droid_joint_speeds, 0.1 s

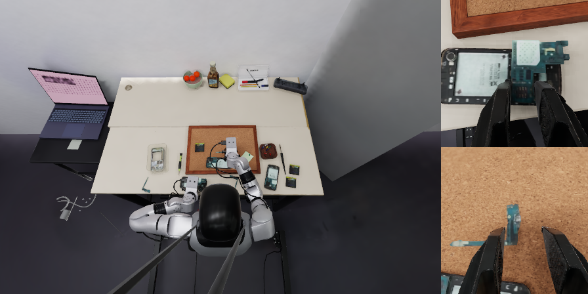R joints -52 -5 14 16 51 58 -46, 405 -41 48, 72 6 -69, 7 -100 -1, 33. L joints -14 69 -50 -53 -87 16 66, 201 129 39, 64 -10 -76, -13 -99 2, 20. Camera -46 -2 1002, 44 1 -90, 1 -100 -1

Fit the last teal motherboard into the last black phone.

[-0.06, 0.08, 0.00, 0.14, -0.05, -0.11, -0.03, 0.58, 0.00, 0.00, 0.00, 0.00, 0.00, 0.00, 0.00, 0.81]
